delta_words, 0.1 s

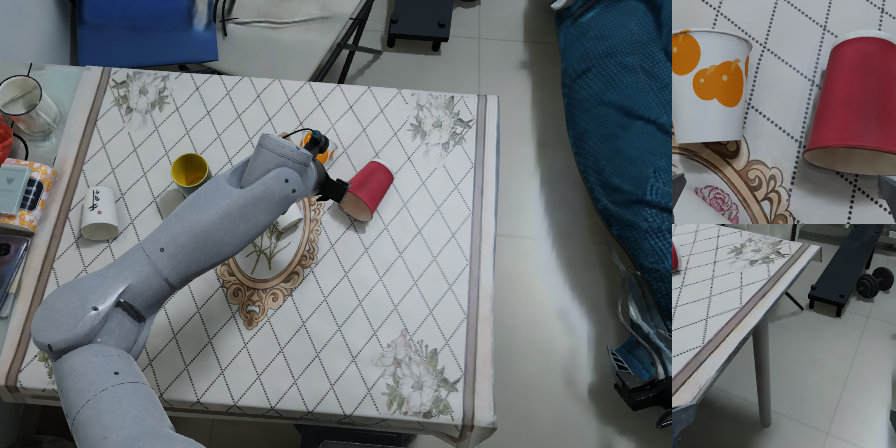R 459 887 129, -23 55 80, 96 -2 28, 81. L -31 947 427, 21 90 39, 89 -1 -46, 83. Camera 1095, 0 94 34, 100 0 0

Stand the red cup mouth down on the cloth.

L right 29 down 8 away 8 tipnear 1 cw 2
